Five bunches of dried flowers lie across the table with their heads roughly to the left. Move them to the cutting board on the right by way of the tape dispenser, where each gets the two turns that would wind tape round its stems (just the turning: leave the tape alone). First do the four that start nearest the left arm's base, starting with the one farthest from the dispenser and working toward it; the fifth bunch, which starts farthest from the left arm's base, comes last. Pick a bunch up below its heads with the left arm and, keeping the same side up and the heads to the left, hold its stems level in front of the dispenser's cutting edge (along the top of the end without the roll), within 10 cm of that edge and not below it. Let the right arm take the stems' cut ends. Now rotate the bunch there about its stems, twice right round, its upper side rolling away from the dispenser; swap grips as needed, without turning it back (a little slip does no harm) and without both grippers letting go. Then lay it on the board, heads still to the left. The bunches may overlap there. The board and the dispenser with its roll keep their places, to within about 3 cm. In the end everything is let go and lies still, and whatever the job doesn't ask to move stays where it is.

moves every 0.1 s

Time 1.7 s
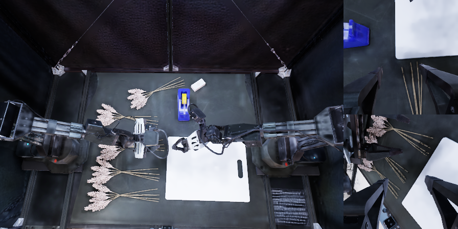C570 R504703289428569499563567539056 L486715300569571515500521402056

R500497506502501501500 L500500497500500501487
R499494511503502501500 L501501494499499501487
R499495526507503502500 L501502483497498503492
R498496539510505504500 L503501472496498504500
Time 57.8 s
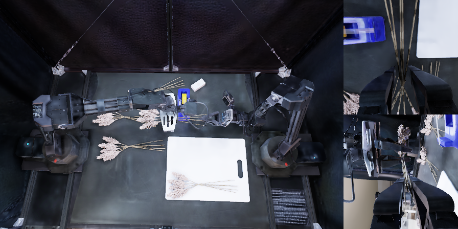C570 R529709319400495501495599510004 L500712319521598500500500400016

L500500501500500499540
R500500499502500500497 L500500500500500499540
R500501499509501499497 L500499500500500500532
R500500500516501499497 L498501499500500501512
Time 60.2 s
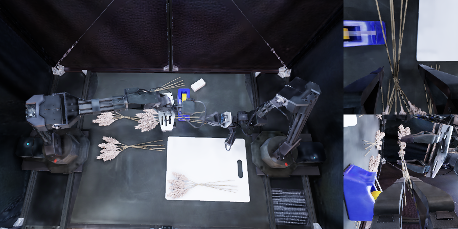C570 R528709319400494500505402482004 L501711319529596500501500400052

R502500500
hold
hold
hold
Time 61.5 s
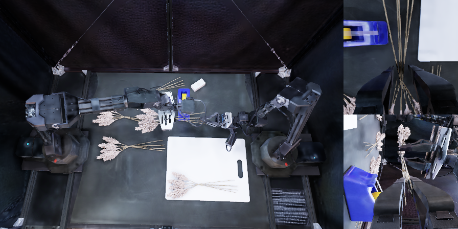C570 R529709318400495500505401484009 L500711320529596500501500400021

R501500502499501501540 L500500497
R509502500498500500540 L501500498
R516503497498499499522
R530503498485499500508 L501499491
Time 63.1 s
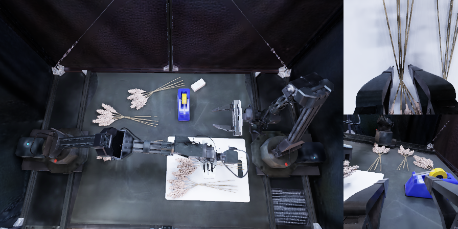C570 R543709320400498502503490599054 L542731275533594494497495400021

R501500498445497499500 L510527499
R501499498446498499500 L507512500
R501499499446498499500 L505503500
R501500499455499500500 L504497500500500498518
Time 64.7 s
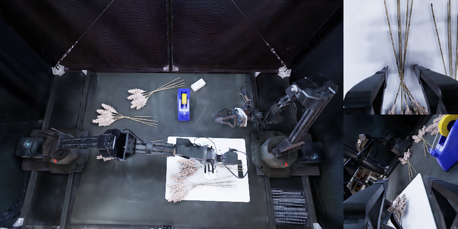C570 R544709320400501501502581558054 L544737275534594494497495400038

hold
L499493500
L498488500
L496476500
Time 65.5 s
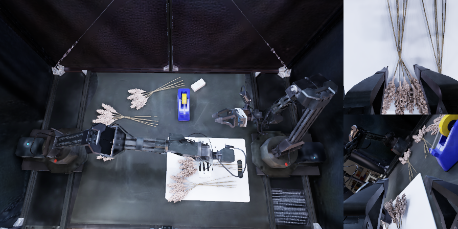C570 R544709320400501501502581558054 L535722276534594494497495400038

L426479521501500503500
L416490527502498506500
L413497529503497508500
L412502528504497511500
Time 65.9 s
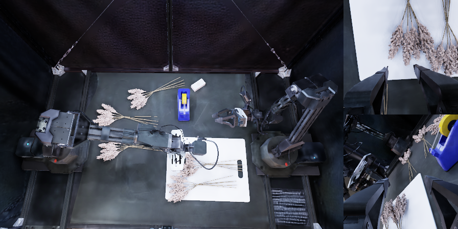C570 R544709320400501501502581558054 L510717282529595496498496400038

L411506526504498513500
L411510527504497513500
L410513527504497514500
L412520526504497513500
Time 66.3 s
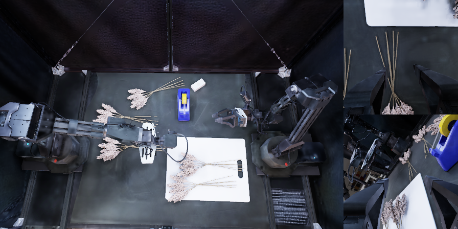C570 R544709320400501501502581558054 L476717291516599502501502400038

L413526525504497512500
L432538519503498510500
L449548515502499508500
L471547508501499506500
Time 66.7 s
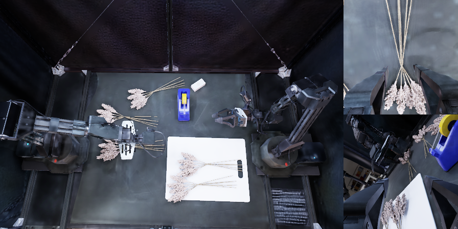C570 R544709320400501501502581558054 L455727296510599505503505400038

L485540506500499504500
L491529503500499504500
L491519503500499505500
L491514502500499505500
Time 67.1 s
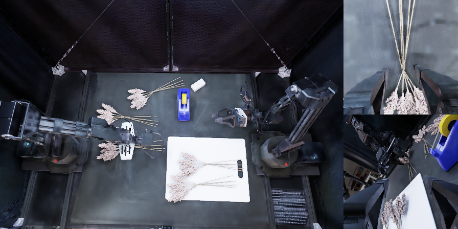C570 R544709320400501501502581558054 L454733297510599505502505400038

L492512502500499505500
L491512502500499505500
L491512502500499505500
L494508502500499504500
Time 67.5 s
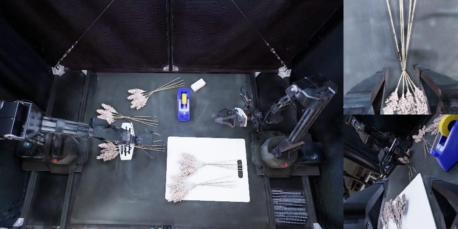C570 R544709320400501501502581558054 L453735297507600505502505400038

L497505501
L497503501
hold
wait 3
L498505496
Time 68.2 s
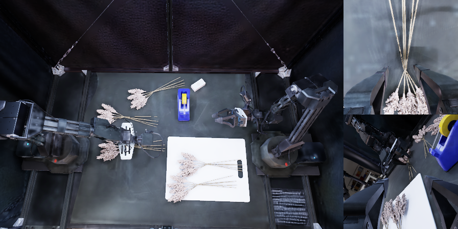C570 R544709320400501501502581558054 L452736297506600505503505400038

L498509492
L499509493
L500507495
L501506497
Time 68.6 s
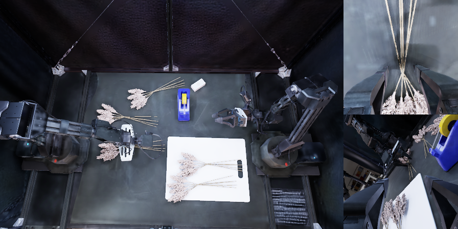C570 R544709320400501501502581558054 L451739296505600505504505400038

L501506497
L501505497
L501506497
L501506497500501499462
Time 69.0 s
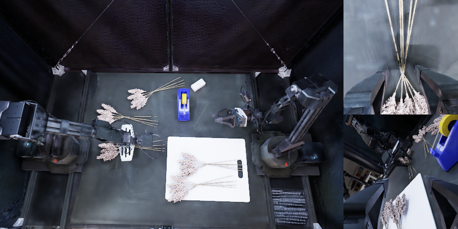C570 R544709320400501501502581558054 L452739296506600505504505400031

L501505497500501499462
L499504498500501500476
L498504498500501500481
L498504499500501500481
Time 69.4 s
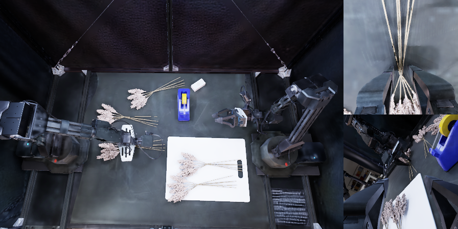C570 R544709320400501501502581558054 L452739296507600505504505400020

L499503498500501500481
L501493499
L502482500
L517462508
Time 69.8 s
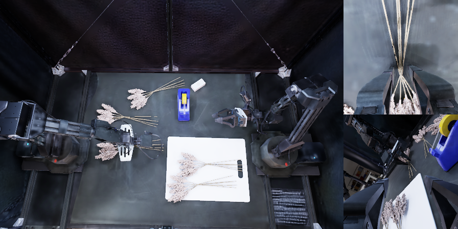C570 R544709320400501501502581558054 L451736296504600505504505400020

L537444515499502499490
L557443526496501498490
L569448532494501498490
L576460537493501498490
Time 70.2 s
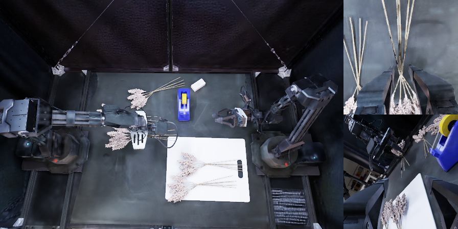C570 R544709320400501501502581558054 L470720306503600500502500400020

L579467538492501498490
L572474534492501497490
L565478530492501497490
L548482521494502497490
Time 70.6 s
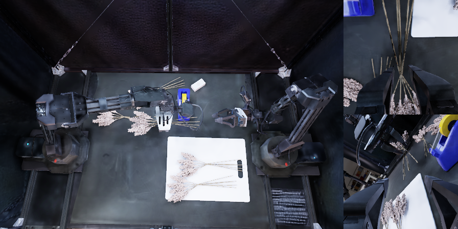C570 R544709320400501501502581558054 L492714318503600491502491400019

L534485514496502497490
L521487507498501497490
L512487503499501496490
L507488500500501496490
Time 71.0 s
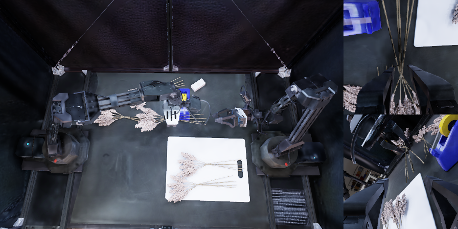C570 R544709320400501501502581558054 L498713320502599488502488401019

L506488501500501496490
L506488501501501496490
L505488500501501496490
L504491500
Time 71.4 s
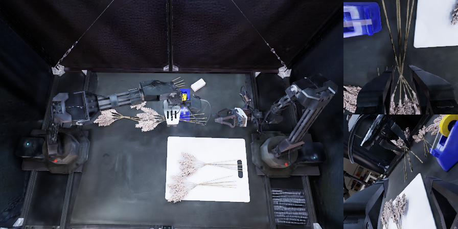C570 R544709320400501501502581558054 L498712320504599488501488401019

L502491500
L502491501
L502494500
L501496500
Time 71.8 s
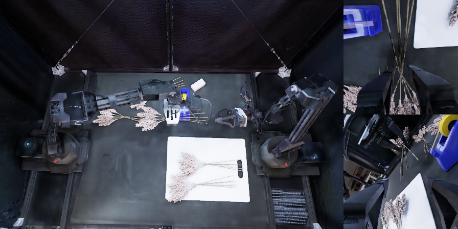C570 R544709320400501501502581558054 L499710321506599488501488401019

hold
hold
hold
hold
R484500501478500502500
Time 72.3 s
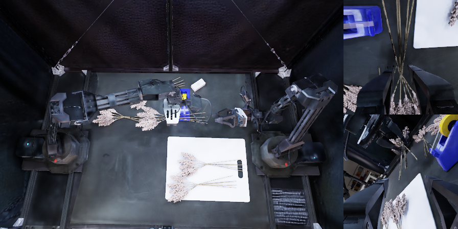C570 R543709321400501501502584555054 L499710321506599488501488401019

R469501502455499503500
R459501499448498503491
R459501500452499501491
R472500502471500501485
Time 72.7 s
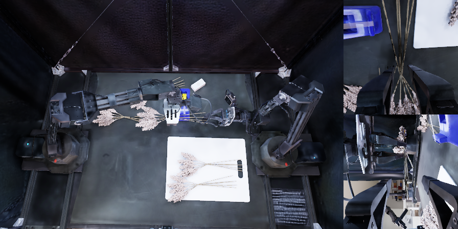C570 R531709319400499499499600499044 L499710321506599488501488401019

R485500503488501500489
R494500505497501500486
R498500504499501500491
R499499502500500500495
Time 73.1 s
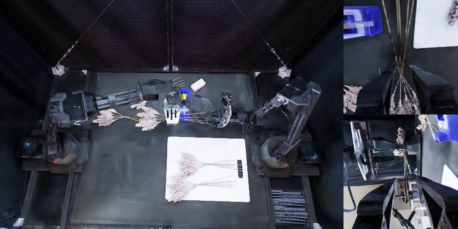C570 R528710320400500500499600492028 L499710321506599488500488401019

R499499502
R499499502500500501472
R499499502500500501472
R499499501500500500486
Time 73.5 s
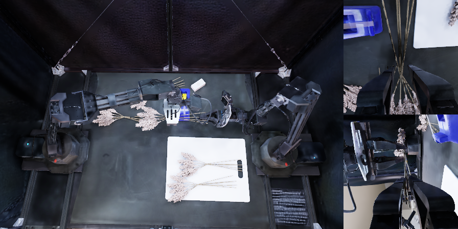C570 R528709320400499500499600493004 L499710321506599488501488401020

R500500501
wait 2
L500501500500500501537
R499500500502500500496 L500501500500500500537
R500500499510500500496 L500501500500500500529
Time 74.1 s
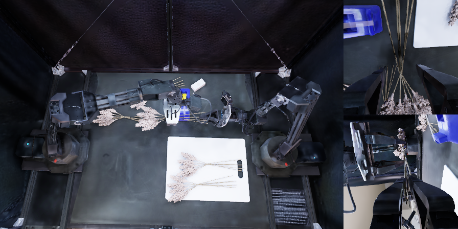C570 R528710321400500500500600494004 L499710321506599488501488401050

R500499499518500500496 L501501500500500500510
R500499500555501500496 L499503498483497492500
R500499501576502500496 L500502499484496491500
R501499500594502500496 L498503504474491485500
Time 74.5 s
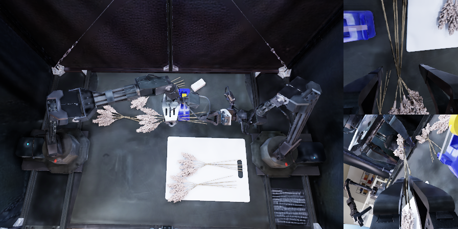C570 R528710320400500500500578562004 L499710319515595474500473404055

R501499501589502500496 L497502503481494489500
R500499502596502500496 L498501502475494493500
R500499502589502500496 L498500498482497497500
R500498501594502500496 L497504496475498498500
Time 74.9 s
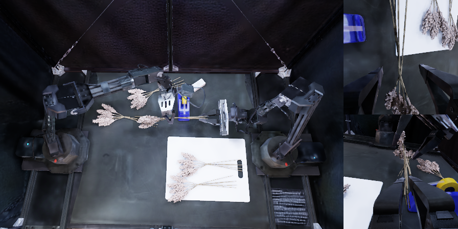C570 R528710320400499500501482598004 L499709320525586455502453412055

R501498501589502500496 L499506498482499499500
R501499501594502500496 L498506500475499501500
R501500500587502499496 L500504500482499500500
R501501499592502499496 L499503501476499500500
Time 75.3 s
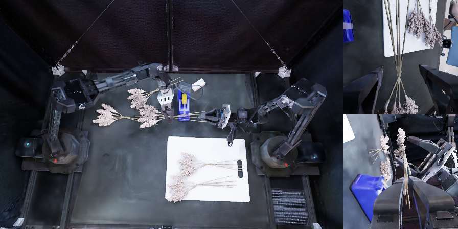C570 R528709321400498500502400499004 L499710319526570434502431428055

R502501497587502499496 L500502501483500500500
R502501496561501499496 L500502502489500500485
R501500495537500500496 L501502500496500500485
R501501496516500500496 L501502499498500500460
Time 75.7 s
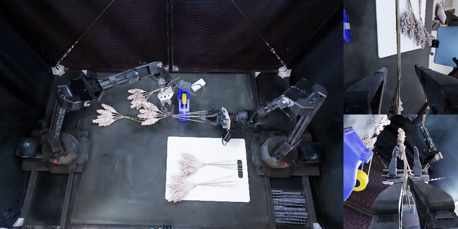C570 R528709322400498500501428431004 L498710319527563427502423436035

R501501496505500500496 L500503501498500500460
R502502496 L501503500498500500473
R502502496 L501502501499500499493
R501502496
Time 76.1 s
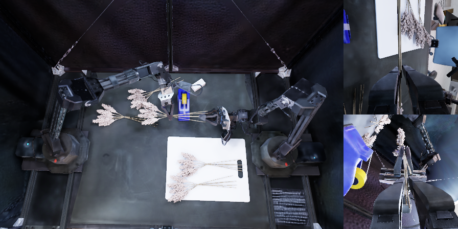C570 R528709321400498500501430429004 L499710319527562426502423437002

R501501496
R501502496
R501501497499499500540
R501502498499499500540
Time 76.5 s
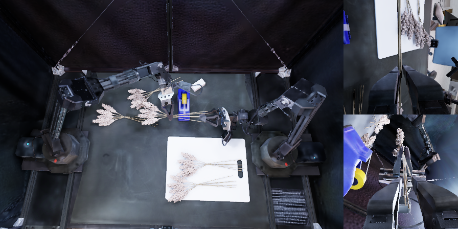C570 R528709321400498500501429429024 L499711319527561426502422437002

R509502499498500500540
R517502500497500499521 L499501498
R531501503485501499508 L500500499502500501499
R541501504474501500500 L499501499504501501499
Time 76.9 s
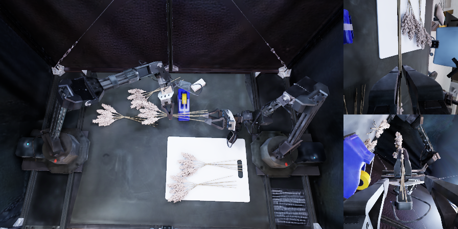C570 R535710320400499499502421438054 L499711320527562426502423436002

R530499503440500500500 L500501498516501500499
R514498502411499501500 L500499499527501500499
R503499498396497501500 L501496497542502499499
R501499499394498501500 L500495496552502499499
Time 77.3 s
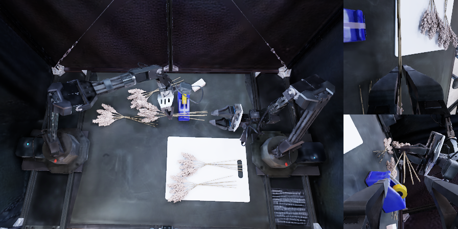C570 R540709320400498500501411545054 L498713321526584453503451413002

R501500502394498500500 L501495499559502499499
R501500504394498500500 L501495501562503499499
R501500505395499500500 L501494502562504499499
R501500505395499500500 L501494504561505499499
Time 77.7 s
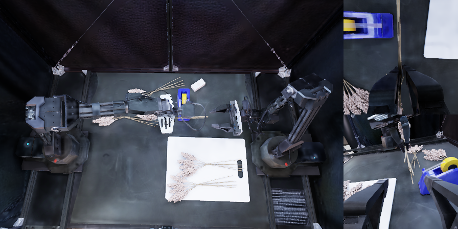C570 R540709319400499499499530595054 L498712320523595520504520402002

R501501505394499500500 L502493505555506499499
R501500504395499500500 L503491505549506498499
R501500503425499500500 L502494505533504499499
R500500502456500500500 L502498504521503500499
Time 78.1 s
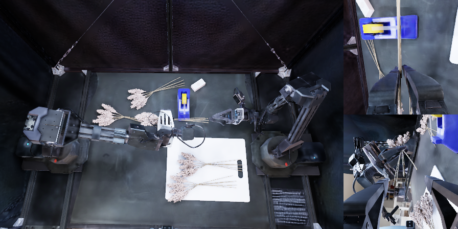C570 R540709321400499500499599510054 L499710321526574562500564423002

R501501501481501500500 L501499505511501500499
R500501500494500500500 L501500503505500500499
hold
L502500499
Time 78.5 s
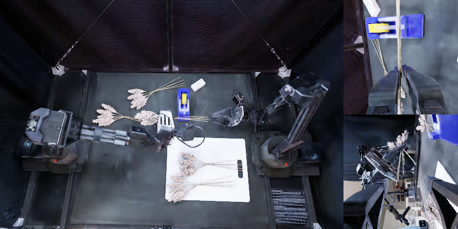C570 R541709321400499500499600499054 L499710322525571566500568427002

L502500499
hold
hold
hold
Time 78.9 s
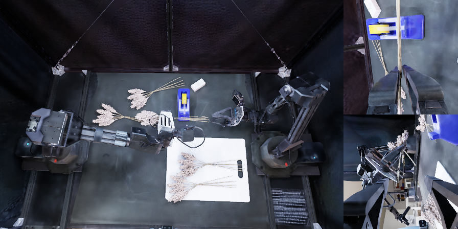C570 R541710321400499500499600499054 L499710322526570566500569427002

hold
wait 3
R492498499478499501500
R484497498456498502500
R473496497450497502491
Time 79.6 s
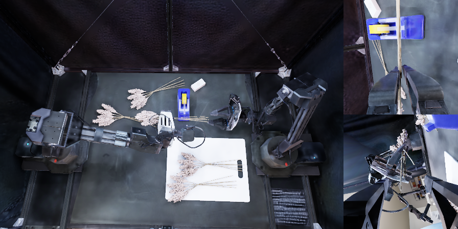C570 R537709320400498500498593464053 L499710322526570566500569427002

R465497499454498501491
R473497500472499500485
R484497502489500500489
R494496505499501501486
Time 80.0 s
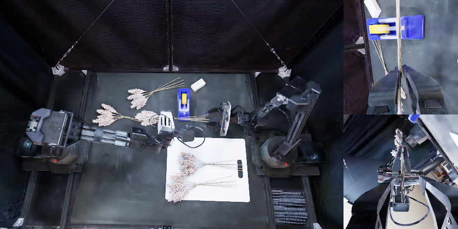C570 R530710319400499498500576434035 L499710322526570566500569427002

R498496504501501501491
R498496503501500501495
R499496503
R498496503501500501472
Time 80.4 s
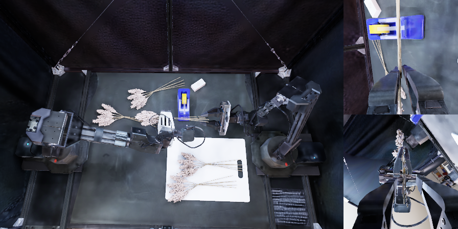C570 R529710319400499499500575434028 L499710322526570566500569427002

R499496502501500501472
R499498501501500501486
R500499502
R500499500
hold
L500500500500500500540
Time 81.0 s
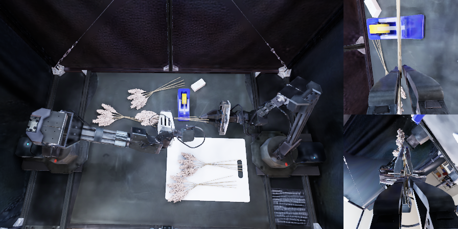C570 R529709320400498499500576435004 L499710322525570567500569428002

R500499500502500500496 L500500500500500500540
R500500500510501500496 L500500500500500500540
R500501500517501500496 L500500500500501500523
R500501500554502500496 L502502498486499500510
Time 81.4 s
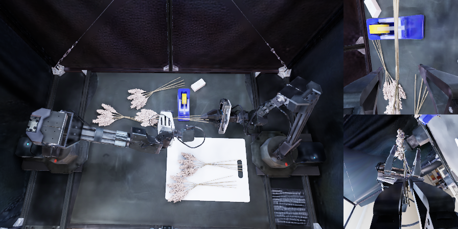C570 R529708320400497499498583444004 L499710322526570567500569428053

R500502499574503500496 L502502499486499500500
R501503500591504500496 L505499502476497499500
R501503501587504500496 L506494502482498498500
R500503501593504500496 L506492502475497497500
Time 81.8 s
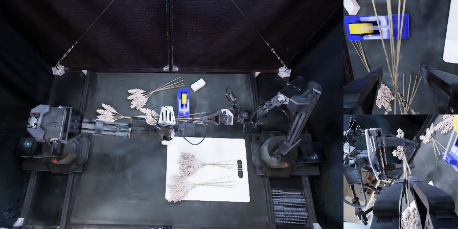C570 R529708320400496499497579561004 L499714320522586546499548412055

R500503501586504500496 L505492499482499497500
R500502501593504500496 L506491499476498496500
R501501501586503500496 L506491499483498497500
R500501501593504500496 L505491500476497497500
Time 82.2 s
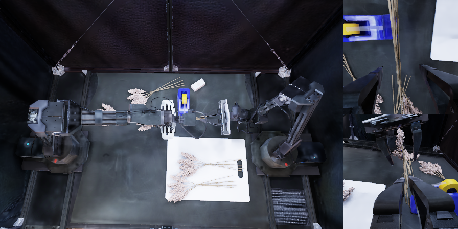C570 R529708319400496499499486599004 L499714320522594527500528404055

R501501501586504500496 L504491499482499497500
R500501500592504500496 L504493500475498497500
R501501499585504500496 L504494499482498497500
R501502497559502499496 L504495501490498498495
